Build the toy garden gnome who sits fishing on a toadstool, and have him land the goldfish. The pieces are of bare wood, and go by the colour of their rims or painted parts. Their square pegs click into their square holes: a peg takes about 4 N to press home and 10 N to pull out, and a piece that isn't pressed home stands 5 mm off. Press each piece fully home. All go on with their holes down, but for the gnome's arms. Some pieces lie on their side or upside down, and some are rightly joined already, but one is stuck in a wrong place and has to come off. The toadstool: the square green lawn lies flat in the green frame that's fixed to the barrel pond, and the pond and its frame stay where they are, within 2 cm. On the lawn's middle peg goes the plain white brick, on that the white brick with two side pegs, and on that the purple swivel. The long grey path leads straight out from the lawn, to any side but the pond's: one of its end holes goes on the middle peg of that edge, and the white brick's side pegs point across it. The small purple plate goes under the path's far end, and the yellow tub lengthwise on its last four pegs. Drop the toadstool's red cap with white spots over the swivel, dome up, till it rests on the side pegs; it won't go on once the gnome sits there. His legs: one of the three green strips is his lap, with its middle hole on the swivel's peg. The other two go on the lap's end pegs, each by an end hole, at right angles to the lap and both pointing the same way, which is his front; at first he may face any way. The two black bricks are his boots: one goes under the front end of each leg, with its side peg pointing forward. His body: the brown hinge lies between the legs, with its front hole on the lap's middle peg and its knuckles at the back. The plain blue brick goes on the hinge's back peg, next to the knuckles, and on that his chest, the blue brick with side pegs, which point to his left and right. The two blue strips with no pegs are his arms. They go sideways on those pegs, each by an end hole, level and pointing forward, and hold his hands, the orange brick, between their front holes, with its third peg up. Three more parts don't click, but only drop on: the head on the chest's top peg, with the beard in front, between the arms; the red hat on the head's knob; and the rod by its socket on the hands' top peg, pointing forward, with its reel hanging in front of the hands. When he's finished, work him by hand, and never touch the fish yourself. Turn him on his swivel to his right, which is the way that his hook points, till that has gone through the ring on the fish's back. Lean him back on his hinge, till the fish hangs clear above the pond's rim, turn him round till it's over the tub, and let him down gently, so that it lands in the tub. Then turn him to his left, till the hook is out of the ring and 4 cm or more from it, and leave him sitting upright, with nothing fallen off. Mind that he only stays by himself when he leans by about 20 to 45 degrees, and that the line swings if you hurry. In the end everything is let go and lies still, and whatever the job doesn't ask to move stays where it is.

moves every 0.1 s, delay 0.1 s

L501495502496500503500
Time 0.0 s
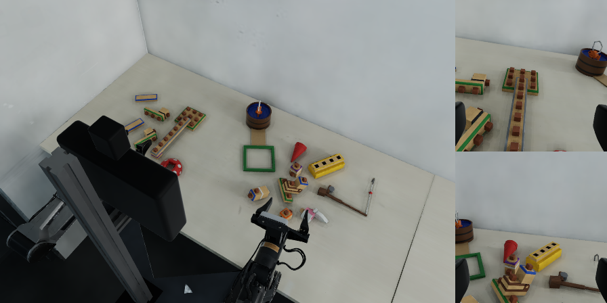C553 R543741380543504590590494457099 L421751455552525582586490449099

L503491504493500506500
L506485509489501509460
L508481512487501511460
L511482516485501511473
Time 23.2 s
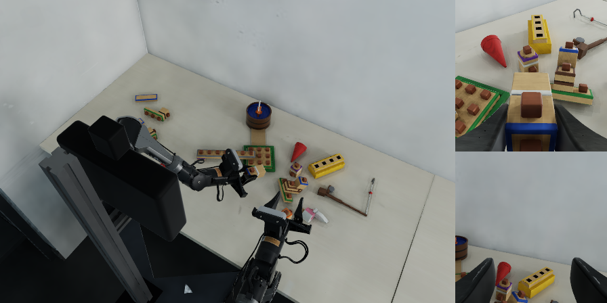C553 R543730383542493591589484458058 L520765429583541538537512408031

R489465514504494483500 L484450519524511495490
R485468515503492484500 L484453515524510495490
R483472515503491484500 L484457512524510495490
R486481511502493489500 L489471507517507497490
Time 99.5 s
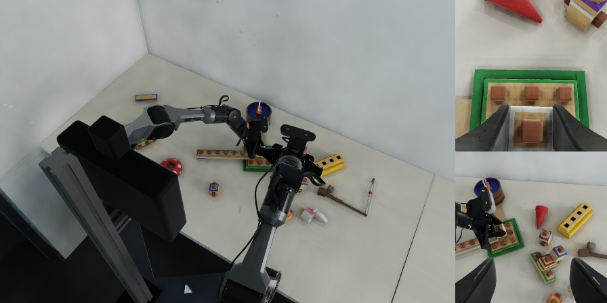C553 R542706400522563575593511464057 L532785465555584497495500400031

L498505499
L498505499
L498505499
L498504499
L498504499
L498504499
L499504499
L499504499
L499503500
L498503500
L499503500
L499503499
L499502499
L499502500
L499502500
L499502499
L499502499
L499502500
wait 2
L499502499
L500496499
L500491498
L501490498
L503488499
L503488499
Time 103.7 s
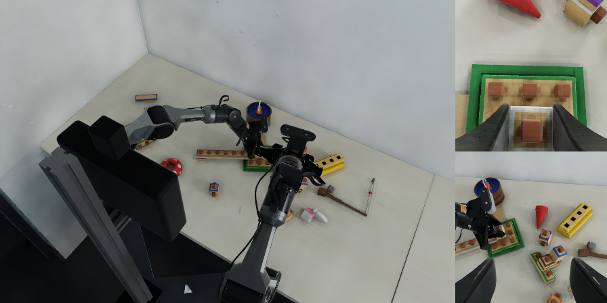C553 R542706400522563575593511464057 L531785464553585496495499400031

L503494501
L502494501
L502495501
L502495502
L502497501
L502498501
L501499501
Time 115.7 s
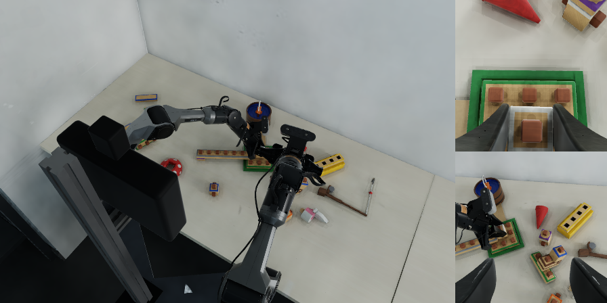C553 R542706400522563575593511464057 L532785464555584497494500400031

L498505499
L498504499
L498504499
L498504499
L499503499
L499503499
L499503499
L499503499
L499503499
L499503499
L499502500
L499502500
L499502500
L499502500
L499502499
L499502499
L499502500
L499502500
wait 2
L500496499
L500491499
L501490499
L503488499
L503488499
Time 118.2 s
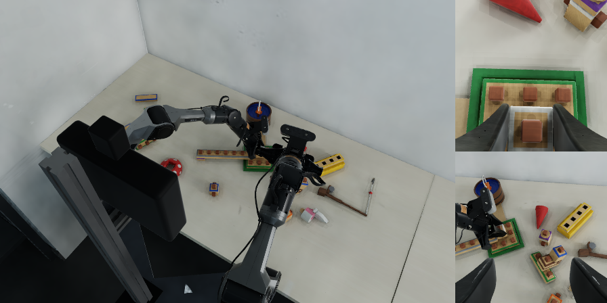C553 R542706400522563575593511464057 L532785464554584497496499400031

L503488500
L503490500
L502491501
L502491501
L502491500
L502491500
L502491500
L502492500
L502492500
L502492500
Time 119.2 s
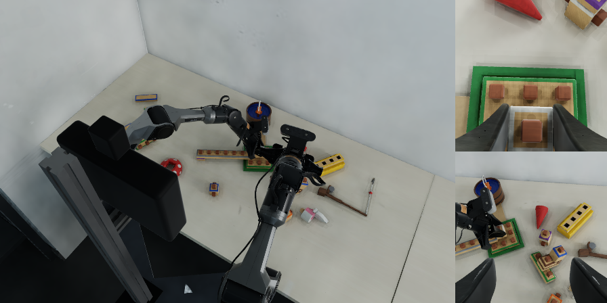C553 R542706400522563575593511464057 L531785464553585497496499400031

L503493501
L503493501
L503493501
L503493501
L502494501
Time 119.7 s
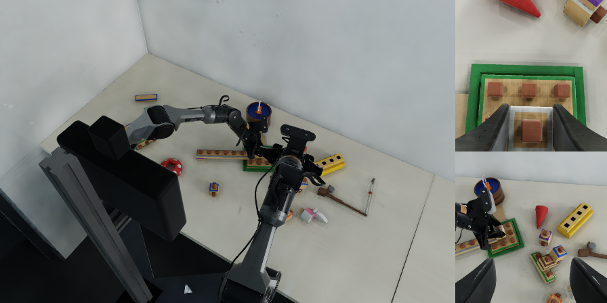C553 R542706400522563575593511464057 L531785464553585496495499400031

L502495501
L502495501
L502495501
L502496501
L502497501
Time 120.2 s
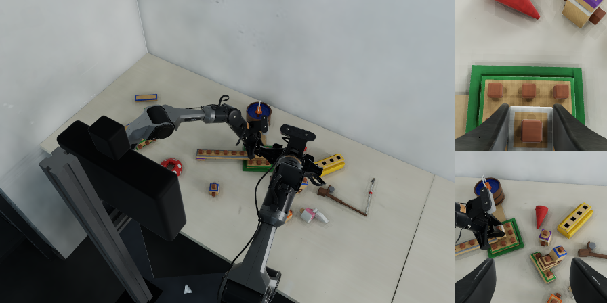C553 R542706400522563575593511464058 L531784464553585496495499400031

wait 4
L500501499
L500502497
L500503497
L499504498
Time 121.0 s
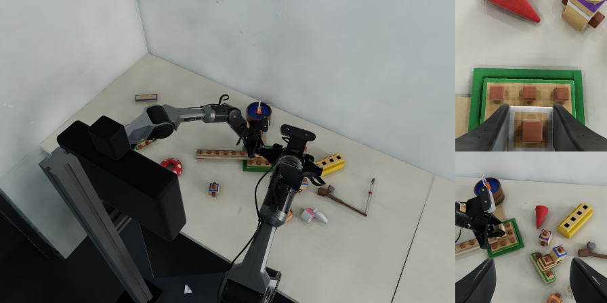C553 R542706400522563575593511464058 L532783464554584497495499400031

L499507498
L498508498
L499508497
L500508495
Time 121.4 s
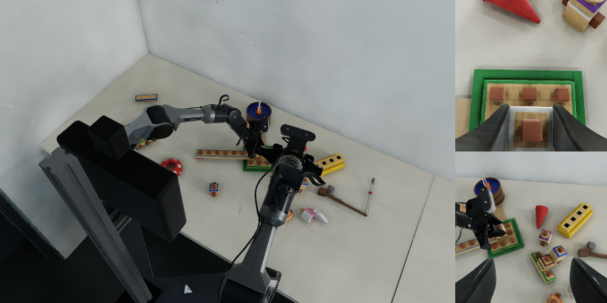C553 R542706400522563575593511464058 L532784464554584497495500400031

L500507495
L499507496
L497507500
L496507503
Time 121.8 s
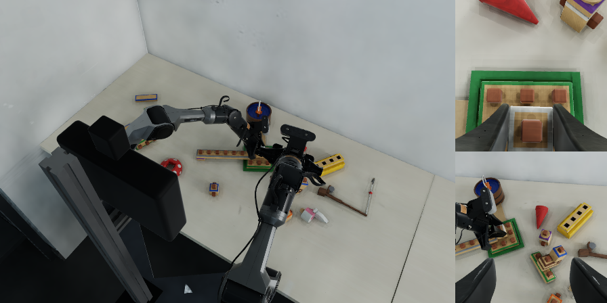C553 R542706400522563575593511464058 L532784463554584497494500400031

L496507505
L496507503
L497507502
L498508499
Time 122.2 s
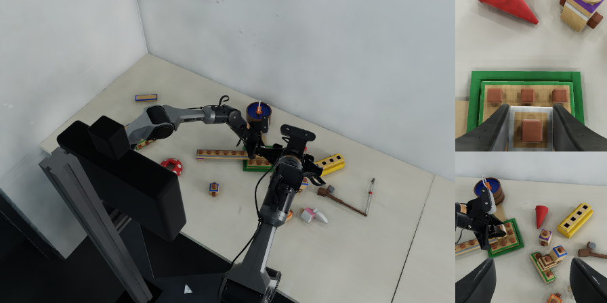C553 R542706400522563575593511464058 L532784464555584497494501400031

L498509497
L498510497
L498510499
L498509499
L498509499
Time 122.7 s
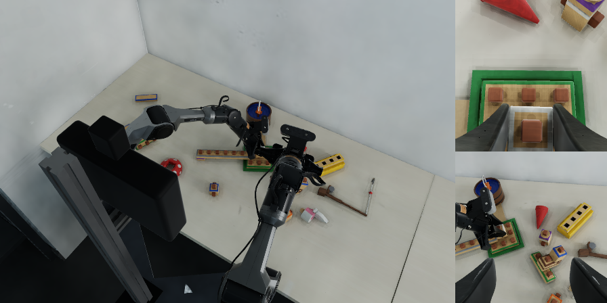C553 R542706400522563575593511464058 L532784464555584497494501400031

L498509499
L498509499
L498508499
L498507499
L498505499
L498505499
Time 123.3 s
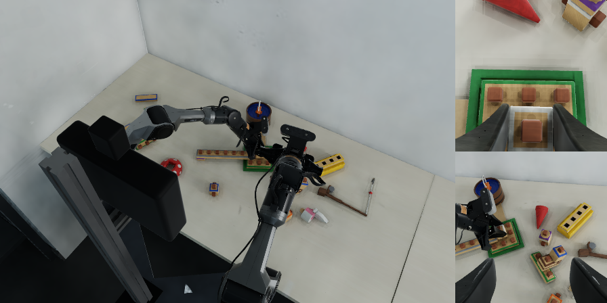C553 R542706400522563575593511464058 L532785464555584497495500400031

L498505499
L498505499
L498504499
L498504499
L498504499
L498504499
L499503499
L499503499
L499503499
L499503499
L499503499
L499503499
L499502499
L499502499
L499502499
L499502499
L499502499
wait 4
L500496500
L500491500
L501490500
L503488500
L503488500
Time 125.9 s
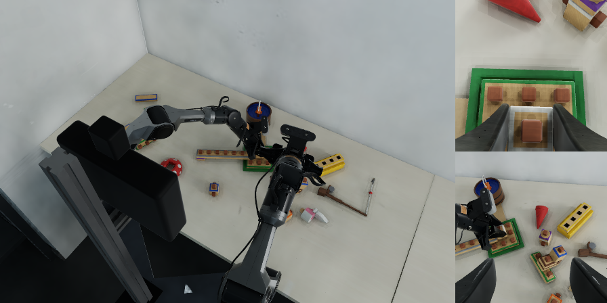C553 R542706400522563575593511464058 L532785464554584497496500400031

L504488501
L503489502
L502491502
L502491502
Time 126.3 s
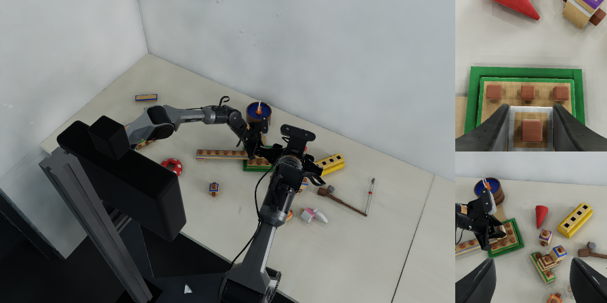C553 R542706400522563575593511464058 L531785463553585497495499400031

L503491502
L502491501
L502491501
L502491501
L502491501
L502492501
L502492502
L502492502
L502493502
L502493502
L502493502
L502494501
L503494502
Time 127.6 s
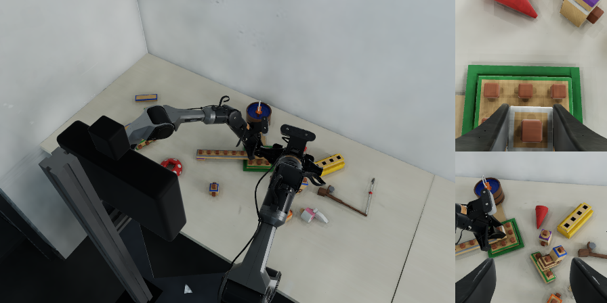C553 R542706400522563575593511464058 L531785463553585496495499400031

L502495502
L502495502
L503495502
L503496501
L502496501
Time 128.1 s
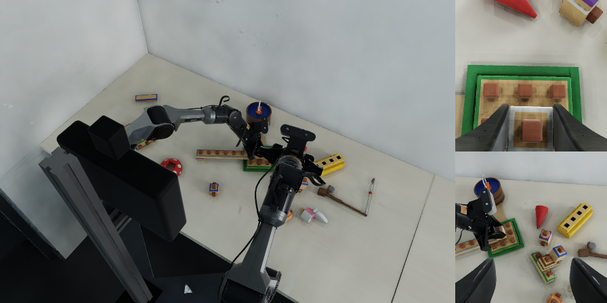C553 R542706400522563575593511464058 L531785463553585496495499400031

L501497501
L501498501
L501498501
hold
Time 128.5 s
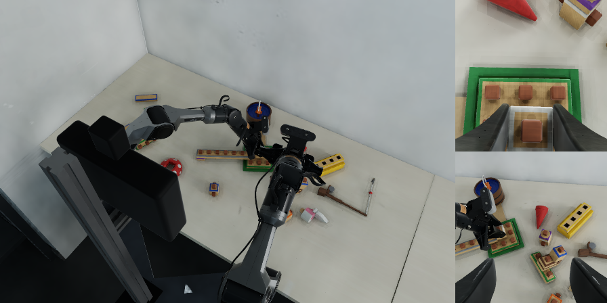C553 R542706400522563575593511464058 L531784463553585496495499400031

hold
L500500502
L499501503
L499501502
L499503502
L498505501
L498507501
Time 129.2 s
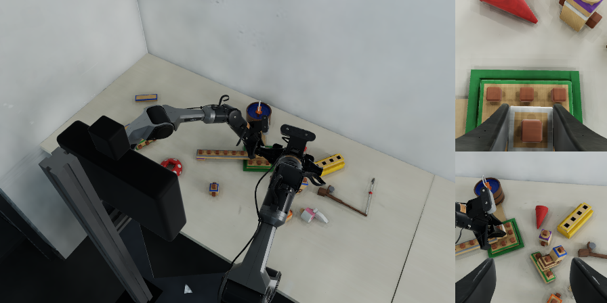C553 R542706400522563575593511464058 L532783463554584497494500400031

L497507502
L496507503
L496507503
L496508502
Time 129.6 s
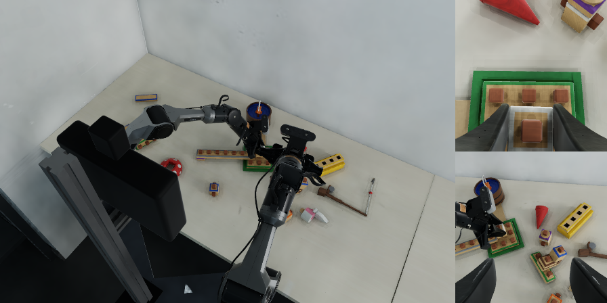C553 R542706400522563575593511464058 L532783464555584497494500400031

L498508497
L499508494
L500508493
L499508494
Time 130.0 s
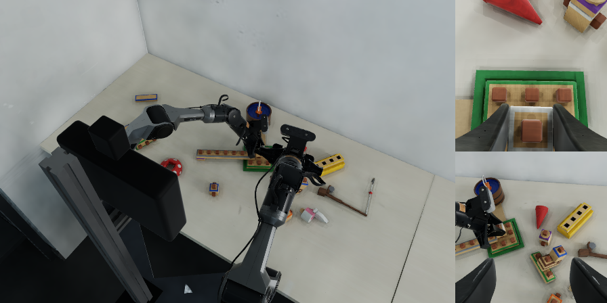C553 R542706400522563575593511464058 L532784464555584497495500400031

L499508495
L497509498
L496509501
L496510501
L496510501
L497510499
L497510499
L497510499
L497510499
L497509499
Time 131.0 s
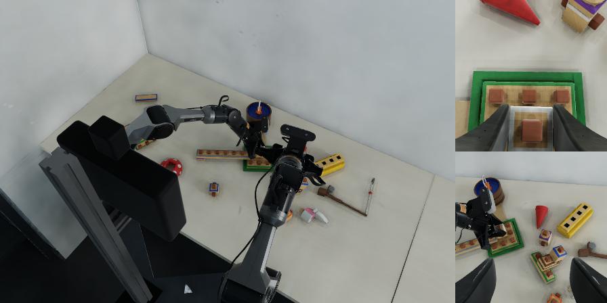C553 R542706400522563575593511464058 L532784464555584497494500400031

L498506499
L498505499
L498505499
L498504499
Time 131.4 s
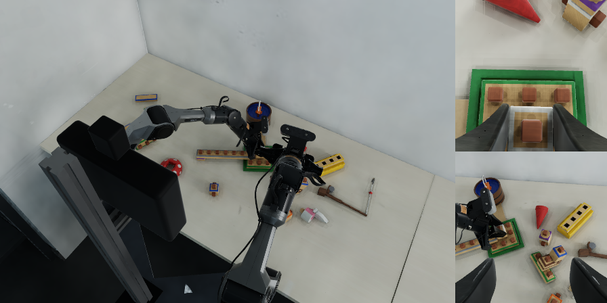C553 R542706400522563575593511464058 L532785464555584497495500400031

L498504499
L498504499
L498504499
L498503499
L498503499
L498503499
L499503499
L499503499
L499502499
L499502500
L499502500
L499502499
L499502499
L499502500
L499502500
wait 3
L499500500
L498499500500500502490
L497499500
L497498500
L497498500
L496499500
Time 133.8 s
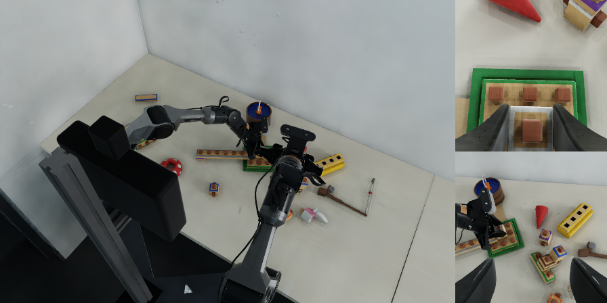C553 R542706400522563575593511464058 L532785464555584497495500400031

L497500500
L497500500
L497502500
L497503501
L497503501
L497503500
L497503500
L497503500
L497503500
L498503500
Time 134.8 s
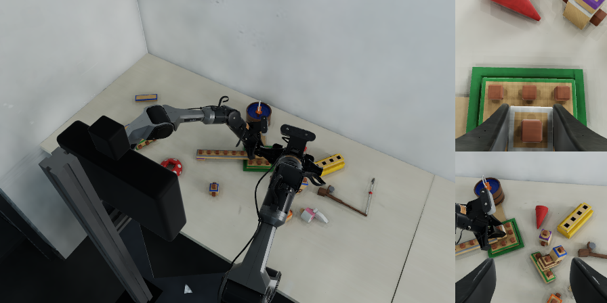C553 R542706400522563575593511464058 L531785464554584497495500400031

L498502501
L501497500
L502495501
L502496501
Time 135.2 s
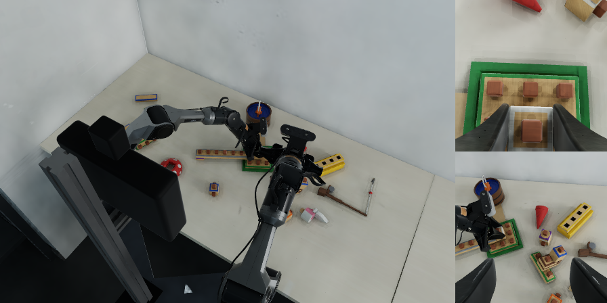C553 R542706400522563575593511464058 L530787464553585497495499400031

L502496501
L502496501
L502496500
L500499499
L498503498501501500490
L496509498500501502490
L494515496499501504490
L493518495498501505490
L492521495498501505490
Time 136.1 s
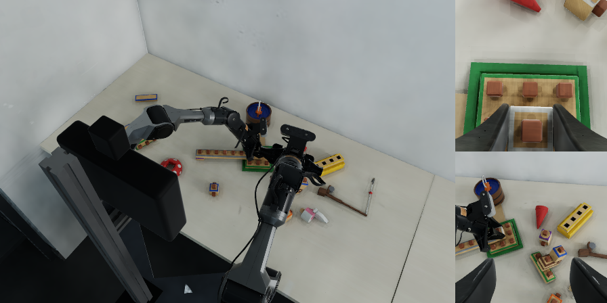C553 R542706400522563575593511464058 L530787464553585497494500400031

L492519496499501503490
L493516497500501501490
L493516496499501505490
L493517495497501509490
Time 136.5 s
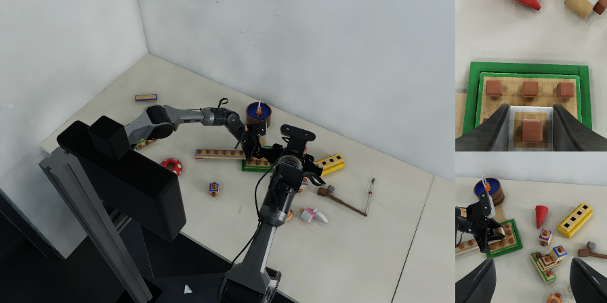C553 R542706400522563575593511464058 L530787464554584498494501400031

L494516496498501507490
L493515497500501505490
L493516497498500503490
L492517498496500502490
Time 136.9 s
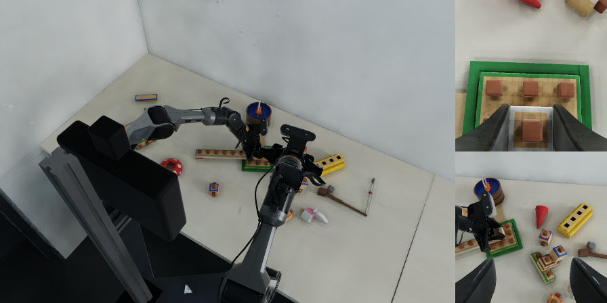C553 R542706400522563575593511464058 L530788464552585497495500400031

L492516497497501503490
L494516495499501504490
L497507497500500502490
L501497499501499499490
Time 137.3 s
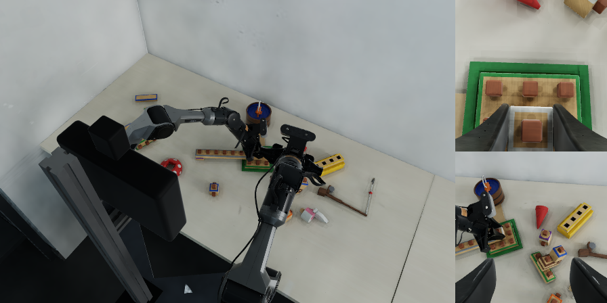C553 R542706400522563575593511464058 L530788464553585497494500400031

hold
hold
hold
hold
hold
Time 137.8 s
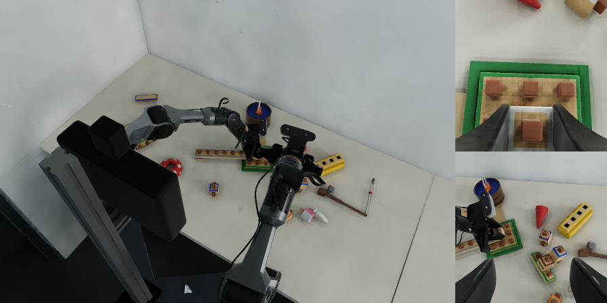C553 R542706400522563575593511464058 L530788464553585497495500400031

hold
hold
hold
L500500500499501500514
L500500500499500500508
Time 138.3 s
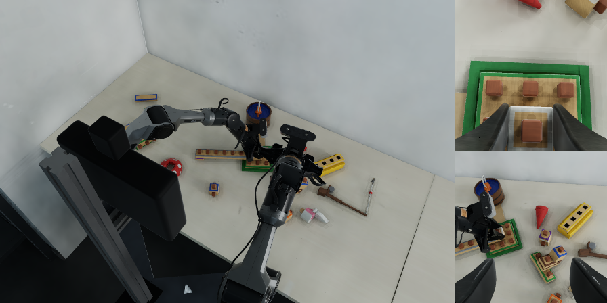C553 R542706400522563575593511464058 L530788464553585498495501400032

L500500500500500500506
L504495502
L505493503501499497500
L505493503501499497500
